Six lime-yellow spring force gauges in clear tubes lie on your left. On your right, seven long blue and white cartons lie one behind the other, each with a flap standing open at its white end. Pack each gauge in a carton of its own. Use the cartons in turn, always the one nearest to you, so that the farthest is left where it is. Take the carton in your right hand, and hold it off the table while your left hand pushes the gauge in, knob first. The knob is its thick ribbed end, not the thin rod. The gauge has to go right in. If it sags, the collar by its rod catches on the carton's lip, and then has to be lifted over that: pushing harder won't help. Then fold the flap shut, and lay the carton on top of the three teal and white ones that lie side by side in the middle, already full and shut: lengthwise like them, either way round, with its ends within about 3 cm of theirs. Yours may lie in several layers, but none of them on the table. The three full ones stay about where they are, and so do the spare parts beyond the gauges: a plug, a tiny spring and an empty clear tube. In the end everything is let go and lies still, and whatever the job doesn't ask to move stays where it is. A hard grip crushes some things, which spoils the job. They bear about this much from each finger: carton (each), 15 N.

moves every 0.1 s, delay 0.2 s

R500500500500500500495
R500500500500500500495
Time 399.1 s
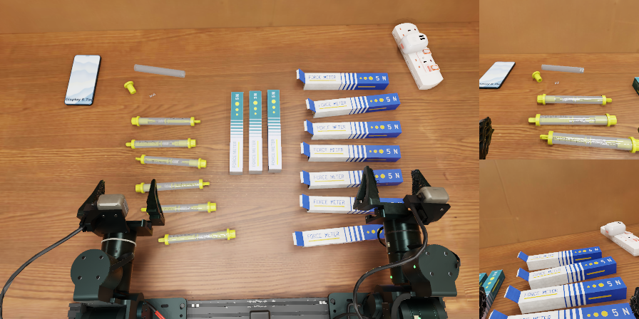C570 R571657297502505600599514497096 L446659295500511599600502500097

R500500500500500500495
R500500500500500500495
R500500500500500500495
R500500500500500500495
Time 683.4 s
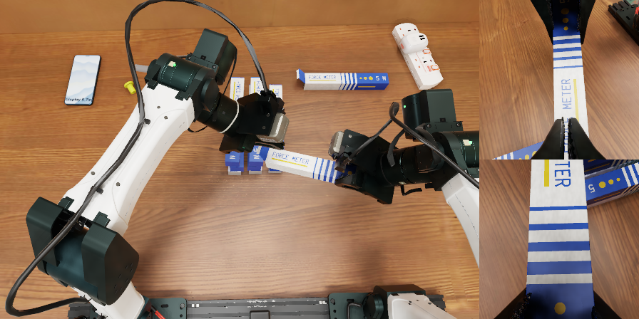C570 R549657295454587516532500595032 L519644304580556478466510406004

L490512503501498505500
L491509504501498505500
L493506503502498504500
L494503503502499502500
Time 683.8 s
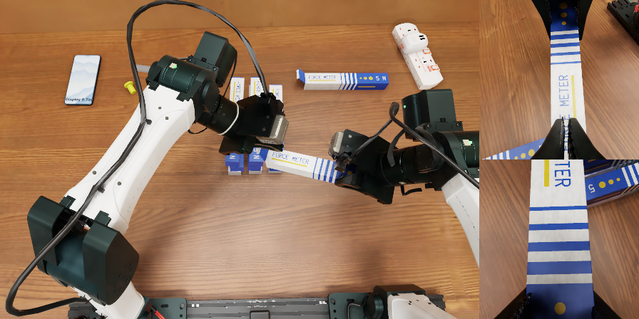C570 R549657295454587516532500595032 L518646304578558477467508406004

L496501502
L497498502
L498497501
L499497501
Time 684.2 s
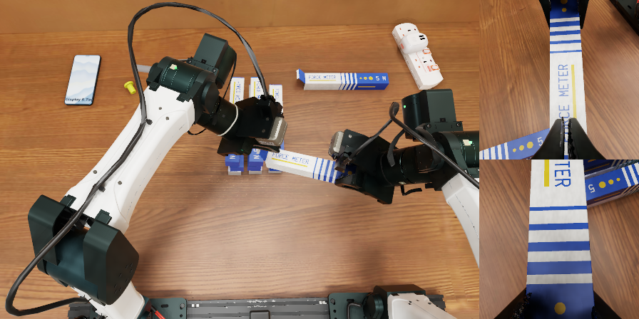C570 R549657295454587516532500595032 L517647304577560478467508406004

L499497500
L500497500
L500497499
L500497499
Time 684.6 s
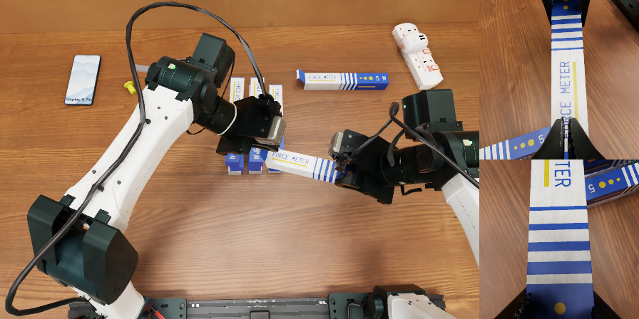C570 R549657295454587516532500595032 L517647305577560479467509406004

L500498499
hold
hold
hold
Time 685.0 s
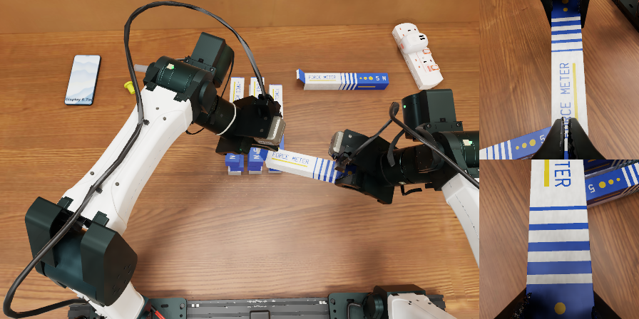C570 R549657295454587516532500595032 L517647305577560479467509406004

L494505503497497501500
L487509507495495501500
L485513507497496501500
L487514505500499500500
L490514503
L490513503503501500500
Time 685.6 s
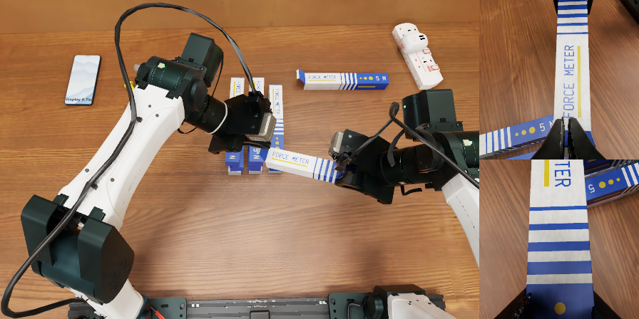C570 R549657295454587516532500595032 L512650307577560481471507404004

L491513504
L492514503
L495514503502500500500
L496516503
